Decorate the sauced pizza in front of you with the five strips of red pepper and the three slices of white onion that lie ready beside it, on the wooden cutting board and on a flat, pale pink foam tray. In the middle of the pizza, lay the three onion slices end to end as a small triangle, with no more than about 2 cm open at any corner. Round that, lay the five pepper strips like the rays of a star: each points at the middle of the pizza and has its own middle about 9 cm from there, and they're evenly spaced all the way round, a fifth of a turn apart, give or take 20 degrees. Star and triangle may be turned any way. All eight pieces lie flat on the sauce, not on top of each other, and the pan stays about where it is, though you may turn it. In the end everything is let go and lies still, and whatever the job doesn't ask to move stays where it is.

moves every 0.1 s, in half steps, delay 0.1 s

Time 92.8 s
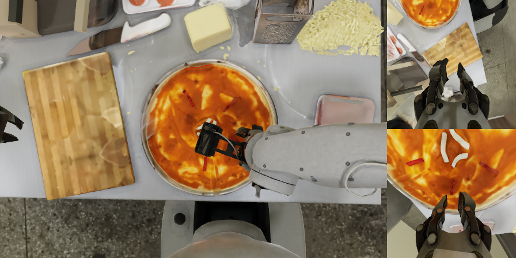C597 R507697241477597508533500594026e584583237 L401642247542590485465501406021e407546194

R566476491497500506500e588490461
R570488489497502506500e590502459
R569494485497502506500
R570498487497502506500
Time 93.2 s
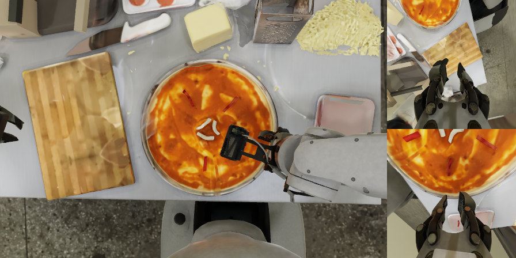C597 R521694239473596506533503594026e599580229 L401642247542590485465501406021e407546194

R568498487495502507500
R568498489495502507500
R568498489497502506500e582520426
R568496489497502506500e581528418
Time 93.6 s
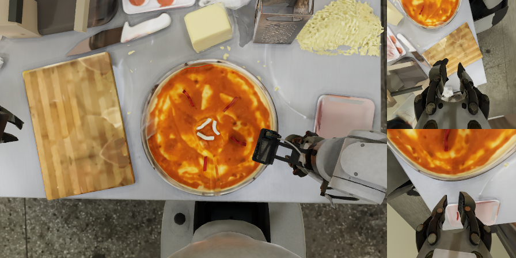C597 R536694237470595504531506595026e614581216 L401642247542590485465501406021e407546194

R566496487497504508500
R568498491497504508500
R564498490497504508500
R538496499499504506500
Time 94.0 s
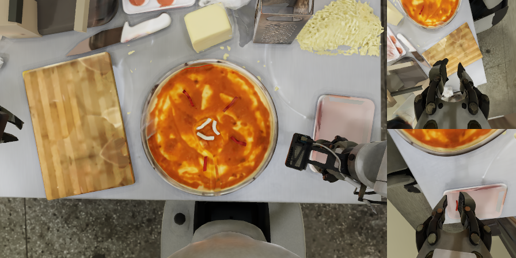C597 R550694233466594501531511594026e626586200 L401642247542590485465501406021e407546194

R530496500
R537498497
R535498497499502504500e519520448
R526498499e513512461
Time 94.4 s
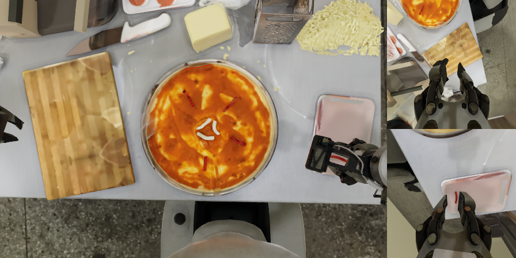C597 R556694232464593500532512594026e631589191 L401642247542590485465501406021e407546194

R520502503
R516506502
R514508500500500502500
R510506497
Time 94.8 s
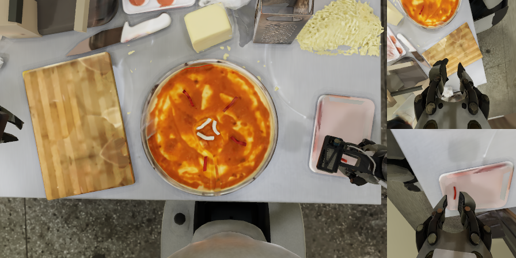C597 R560695232463593501532512594026e632590186 L401642247542590485465501406021e407546194

R510506499
R510504499
R512504500498500502500
R510504499
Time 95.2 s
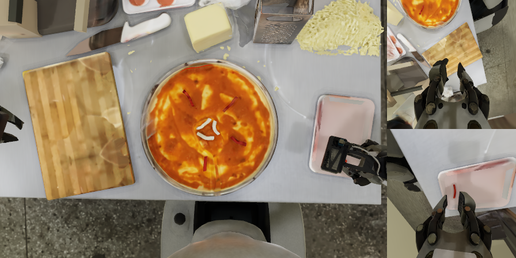C597 R562696232462592500532514594026e632590185 L401642247542590485465501406021e407546194

R508502501
hold
hold
hold
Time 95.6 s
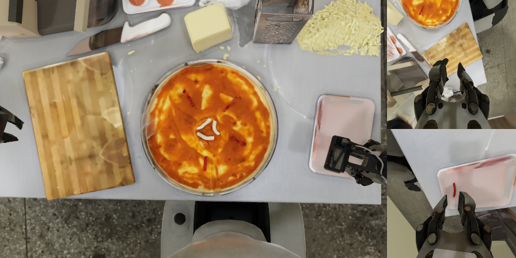C597 R563696232462592500532514594026e633590185 L401642247542590485465501406021e407546194

hold
R500512500
R500526500
R498532498
R496532497
R496528499
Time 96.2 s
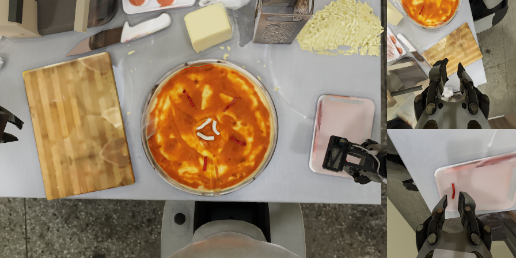C597 R564702232462593500532513594026e634595185 L401642247542590485465501406021e407546194

R496524499
R498516498e502516500
R498512498e502508502
R498506500502502500474
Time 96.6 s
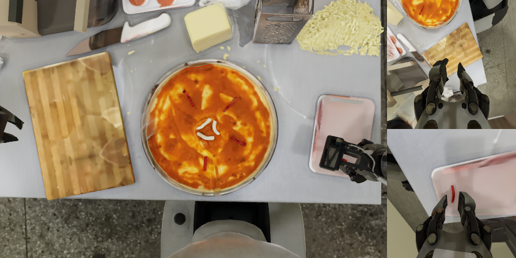C597 R563705232462592500532514594026e634600185 L401642247542590485465501406021e407546194

R498502500502502500475
R498500498500500500487
R498500500500500500494
R498500500500500500495
